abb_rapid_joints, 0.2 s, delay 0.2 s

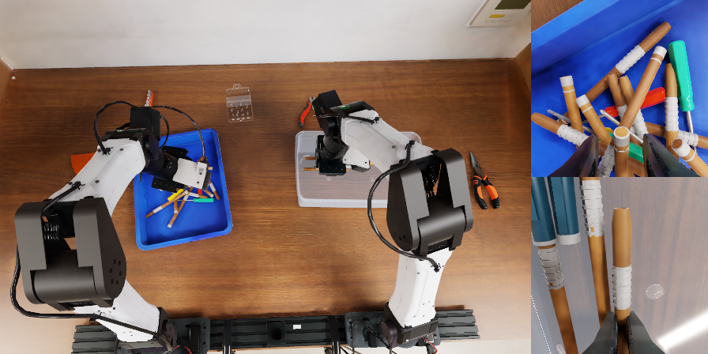R joints 16 124 89 -55 0 108, 389 -145 25, 0 0 -100, -100 5 0, 7. L joints 1 106 71 -46 18 108, 362 209 56, 12 -31 -94, -95 26 -20, 28. Camera 67 30 794, 37 -2 -93, -3 -100 1
T_ROB_R: MoveAbsJ [15.6,123.7,89.2,-55.3,0.0,108.1], vmax, fine, tool0;
T_ROB_R: g_MoveTo 7.4;
T_ROB_L: MoveAbsJ [1.2,106.2,71.0,-45.7,17.6,107.6], vmax, fine, tool0;
T_ROB_L: g_MoveTo 28.5;

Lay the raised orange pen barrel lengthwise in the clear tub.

T_ROB_R: MoveAbsJ [15.6,123.8,89.2,-55.3,0.2,108.1], vmax, fine, tool0;
T_ROB_R: g_MoveTo 0.0;
T_ROB_L: MoveAbsJ [1.3,106.3,71.0,-45.7,18.0,107.7], vmax, fine, tool0;
T_ROB_L: g_MoveTo 24.8;
